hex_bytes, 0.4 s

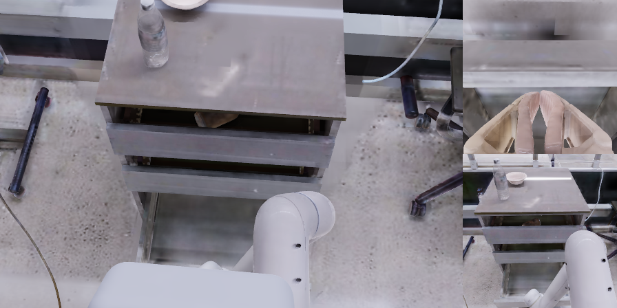R -38 1638 477, 2 94 35, -100 0 7, 0. Camera 1121, 0 88 48, 100 0 0

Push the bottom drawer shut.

9B07EA99C8007FF7FFFFF
